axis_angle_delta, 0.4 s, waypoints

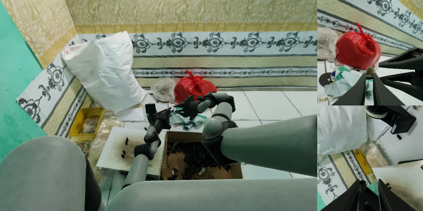R 597 -29 252, 45 73 -53, -49 -29 -82, 25. L 580 16 254, 87 -50 -2, -43 -78 45, 9. Base. Camera 62 60 818, 70 0 -71, -1 -100 -1

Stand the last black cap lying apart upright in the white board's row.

right position: -1.7 -2.3 1.6; rotation: -0.31 0.92 0.24 0.6; gripper: 2.6
left position: -2.9 3.4 -1.5; rotation: 0.23 0.96 0.15 11.5; gripper: 0.1
